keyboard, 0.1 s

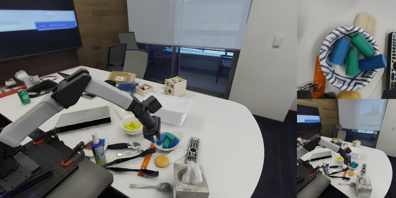R 27 553 601, 40 86 31, 91 -35 -21, 32. Camera 648, -1 46 89, 100 3 0

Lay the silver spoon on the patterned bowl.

> a5 r1 s9 i1 e4 z2
